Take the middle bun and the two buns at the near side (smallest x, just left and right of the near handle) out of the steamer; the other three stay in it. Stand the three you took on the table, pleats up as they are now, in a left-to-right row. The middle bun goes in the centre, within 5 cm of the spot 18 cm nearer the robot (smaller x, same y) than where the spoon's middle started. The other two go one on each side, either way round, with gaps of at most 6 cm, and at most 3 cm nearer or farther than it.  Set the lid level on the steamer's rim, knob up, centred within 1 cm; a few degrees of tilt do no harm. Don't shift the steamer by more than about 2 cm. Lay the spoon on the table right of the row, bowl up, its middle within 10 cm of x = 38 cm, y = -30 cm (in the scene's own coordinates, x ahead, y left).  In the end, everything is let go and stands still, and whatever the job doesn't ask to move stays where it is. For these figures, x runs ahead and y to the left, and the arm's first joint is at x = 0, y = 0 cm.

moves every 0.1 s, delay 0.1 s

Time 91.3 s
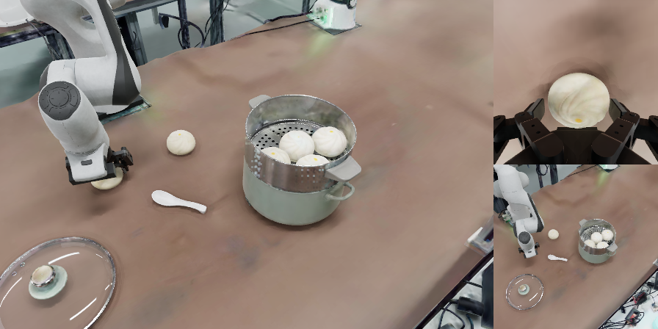C546 R412670406492594534404501473084e402517456

R522432499497505501500
R532440498496508502500
R540453499495510503500
R545464500496510504500
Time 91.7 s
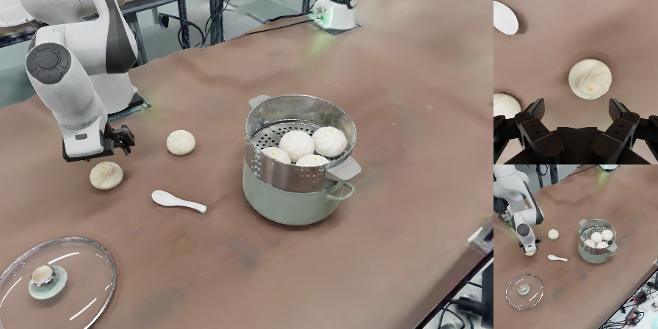C546 R419654405495595530402502479084e398513467

R547469500497511503500
R548470498498511502500
R548469496498511502500
R548467494497512502500
